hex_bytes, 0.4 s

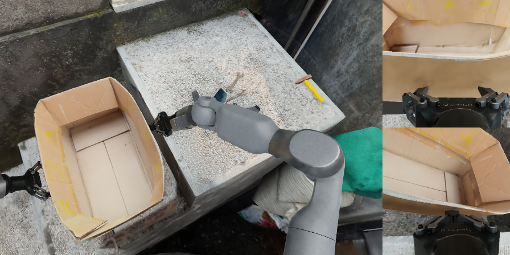R -111 869 452, -72 68 14, -35 -53 77, 0. L -418 948 271, 69 64 33, 44 0 -90, 102. Camera 1103, 7 88 47, 100 -7 0

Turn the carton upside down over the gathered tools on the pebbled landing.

83A7F07E480883E7F3FFF83A7F27E9807833820009
